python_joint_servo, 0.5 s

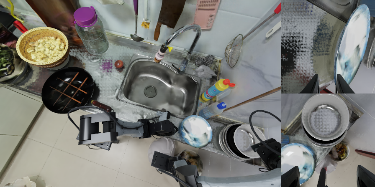R joints -61 80 105 -89 -5 -12, 146 -465 319, 29 -35 -89, -75 -67 2, 68. L joints -66 107 49 21 2 -88, 184 -201 40, 29 -73 -61, 22 -57 79, 22. Camera 48 -38 819, 35 11 -93, 30 -95 0
right.servo_j([-1.073, 1.396, 1.840, -1.557, -0.090, -0.212])
right.gripper.move(0.068)
left.servo_j([-1.157, 1.873, 0.853, 0.362, 0.031, -1.543])
left.gripper.move(0.022)

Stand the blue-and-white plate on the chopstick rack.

right.gripper.move(0.069)
left.servo_j([-1.167, 1.877, 0.865, 0.363, 0.043, -1.536])
